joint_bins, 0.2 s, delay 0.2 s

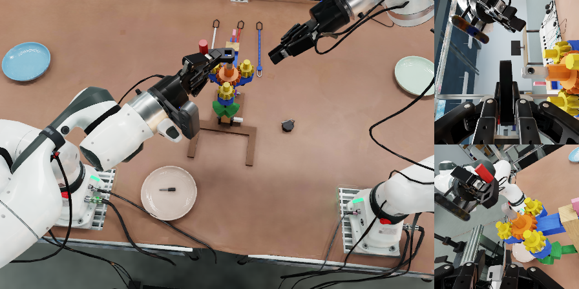R joints 29 -27 6 -127 62 98 -53, 218 -86 535, -43 74 -52, 80 5 -60, 31. L joints -15 -66 -62 -163 -27 199 62, 189 55 549, 76 -65 2, 2 0 -100, 17. Camera -283 21 1153, 39 2 -92, 8 -100 1

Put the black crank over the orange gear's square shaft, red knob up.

128 128 128 128 128 128 128 87 128 129 128 128 126 128 129 0
